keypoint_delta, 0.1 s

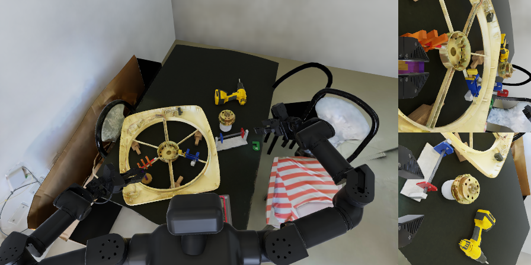R 302 979 714, -46 70 54, 76 0 65, 58. L -306 1061 492, 66 50 57, 65 0 -76, 18. Camera 1185, -1 82 57, 100 2 0

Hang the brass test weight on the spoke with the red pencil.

R500500500496500497503500502 L500508500488501512512501485
